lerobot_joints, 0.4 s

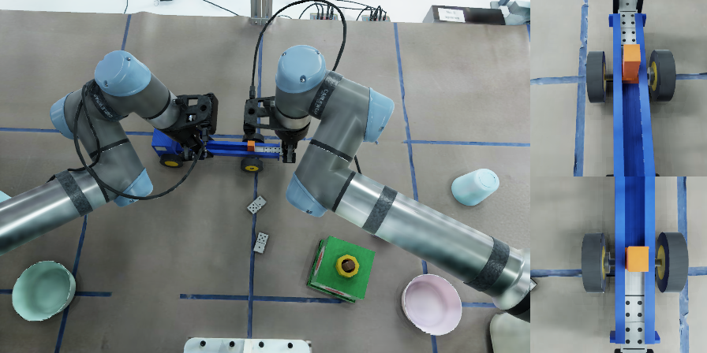R joints 37 -40 71 -84 114 -27, 542 -78 54, 0 -1 -100, 100 -3 0, 22. L joints -41 -131 -68 -132 -126 20, 549 115 42, 0 -35 -94, -100 1 -1, 33. Camera 195 -22 807, 35 0 -94, 2 -100 1
{"right_j1.pos": 36.9, "right_j2.pos": -39.7, "right_j3.pos": 71.4, "right_j4.pos": -83.8, "right_j5.pos": 114.4, "right_j6.pos": -26.9, "right_grip.pos": 25, "left_j1.pos": -40.9, "left_j2.pos": -131.4, "left_j3.pos": -67.8, "left_j4.pos": -131.6, "left_j5.pos": -125.7, "left_j6.pos": 19.6, "left_grip.pos": 38}

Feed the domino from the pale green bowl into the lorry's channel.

{"right_j1.pos": 36.7, "right_j2.pos": -39.1, "right_j3.pos": 70.7, "right_j4.pos": -83.6, "right_j5.pos": 114.3, "right_j6.pos": -26.7, "right_grip.pos": 0, "left_j1.pos": -40.9, "left_j2.pos": -131.4, "left_j3.pos": -67.8, "left_j4.pos": -131.6, "left_j5.pos": -125.7, "left_j6.pos": 19.6, "left_grip.pos": 0}
